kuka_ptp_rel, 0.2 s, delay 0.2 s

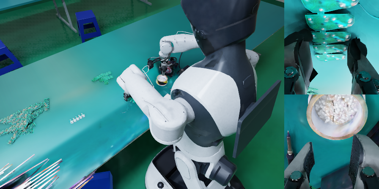R joints 0 -49 -10 -75 -8 -12 74, 476 -257 106, 0 0 -100, 77 -64 0, 40. L joints -3 -101 60 -45 82 -39 14, 520 62 12, 21 8 -97, -37 93 0, 36. Camera -174 501 999, 50 -42 -76, -65 -76 0

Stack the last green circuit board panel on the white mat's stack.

R: GRIP(40.4)
L: PTP_REL {A1 -3.51, A2 1.19, A3 -1.02, A4 -3.96, A5 -0.87, A6 -0.64, A7 -1.01}
L: GRIP(23.0)
